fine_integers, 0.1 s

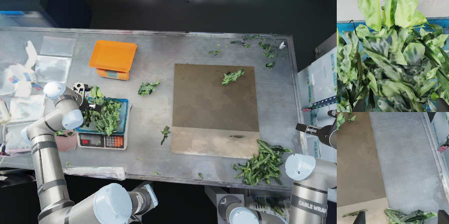R 420 -549 386, 36 -9 -93, -25 -97 0, 87. L 545 488 231, 0 0 -100, -9 -100 0, 87. Camera 298 6 1137, 25 6 -97, 1 -100 -5
41997,-54853,38595,30129,-3855,5810,8674,54476,48836,23083,31367,-1366,-10,8703

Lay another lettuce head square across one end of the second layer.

41993,-54853,38595,30131,-3851,5811,8752,54471,48908,23394,31390,-1341,68,8729
